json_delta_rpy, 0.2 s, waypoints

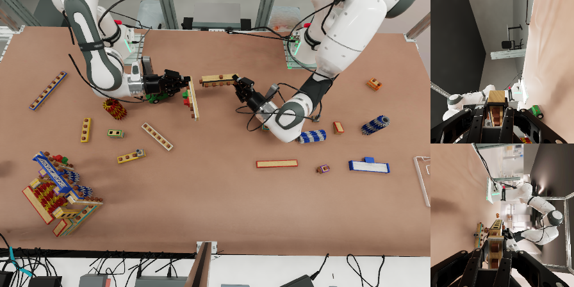R 330 -96 225, -20 97 -14, -2 14 99, 31. L 295 102 192, -75 -66 6, 3 -11 -99, 32. Camera 839 24 935, -32 0 -95, -1 100 0

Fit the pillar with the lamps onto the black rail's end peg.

{"right": {"position": {"x": 1.0, "y": 12.9, "z": -8.5}, "rotation": {"roll": 1.0, "pitch": -0.5, "yaw": 0.6}, "grip": 0.00}, "left": {"position": {"x": 0.4, "y": -1.4, "z": 1.5}, "rotation": {"roll": 0.2, "pitch": -0.3, "yaw": 0.5}, "grip": 0.00}}
